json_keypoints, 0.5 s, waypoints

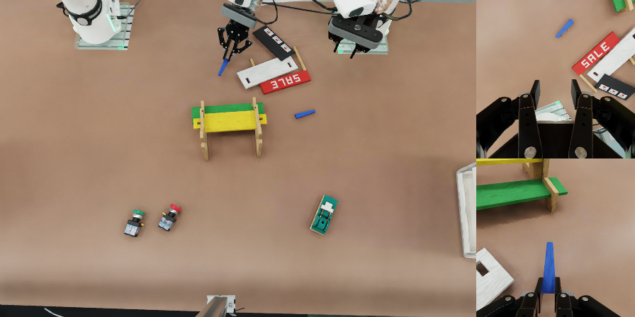R 149 -10 64, 59 -37 -72, -38 -91 16, 17. L 302 333 293, 0 0 -100, -44 -90 0, 46. Camera 891 38 1033, -34 -1 -94, -1 100 0
{"right": {"points": [78.8, 34.6, 150.0, 156.3, 7.1, 60.7, 142.4, -26.3, 66.4]}, "left": {"points": [302.8, 332.9, 412.9, 287.9, 303.0, 293.0, 317.0, 362.2, 292.8]}}

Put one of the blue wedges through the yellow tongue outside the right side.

{"right": {"points": [103.3, 20.2, 183.3, 173.6, -12.4, 91.2, 173.5, -30.8, 99.8]}, "left": {"points": [302.9, 333.1, 413.1, 287.8, 303.2, 293.2, 317.1, 362.5, 293.0]}}
